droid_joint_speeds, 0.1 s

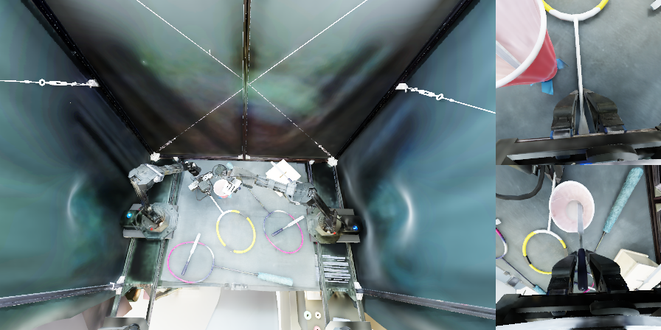R joints -17 36 -40 -1 90 15, 155 42 168, 3 5 -100, 85 -53 -1, 15. L joints 57 16 36 -39 55 135, 184 218 14, -43 -35 -83, -63 78 -1, 7. Camera -234 -14 1242, 45 -1 -89, 2 -100 2

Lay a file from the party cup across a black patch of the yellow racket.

[0.03, -0.31, -0.06, 0.00, 0.36, 0.02, 1.00, 0.00, 0.00, 0.00, 0.00, 0.00, 0.00, 1.00]
